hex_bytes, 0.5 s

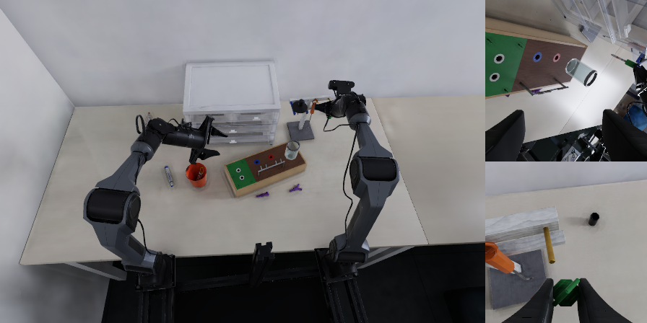R 346 803 686, 6 81 58, 100 -1 -10, 18. L -70 758 502, 75 61 24, 39 -71 59, 60. Camera 990, 1 87 50, 100 -1 0

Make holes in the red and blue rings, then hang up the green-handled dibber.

7EA8078117FC7E9800E10800800800800800800646
